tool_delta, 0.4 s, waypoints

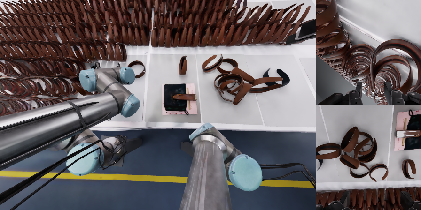R 391 213 241, 4 88 47, -100 0 8, 87. L -408 484 334, -87 40 29, 0 58 -81, 42. Camera 644, -3 95 30, 100 3 0

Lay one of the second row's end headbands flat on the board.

L516498543500500501499
